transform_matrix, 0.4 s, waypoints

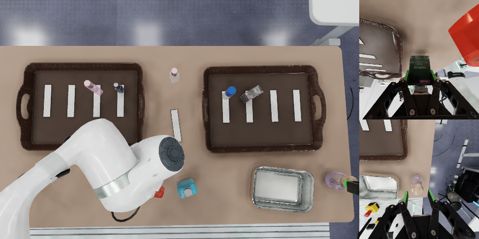R 359 -508 133, 2 1 -100, 0 -100 -1, 65. L 393 204 77, -14 55 -82, -97 -26 -1, 64. Camera 465 13 854, 10 -3 -99, 0 -100 3
right matrix: 1.000 -0.002 0.016 0.359 -0.003 -1.000 0.010 -0.508 0.016 -0.010 -1.000 0.133; gripper: 0.065
left matrix: 0.217 -0.966 -0.141 0.393 -0.793 -0.259 0.551 0.204 -0.569 -0.008 -0.822 0.077; gripper: 0.064

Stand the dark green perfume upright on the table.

right matrix: 1.000 -0.001 0.015 0.359 -0.001 -1.000 0.009 -0.508 0.015 -0.009 -1.000 0.133
left matrix: 0.193 -0.966 -0.172 0.401 -0.725 -0.259 0.638 0.196 -0.661 0.001 -0.750 0.073; gripper: 0.023
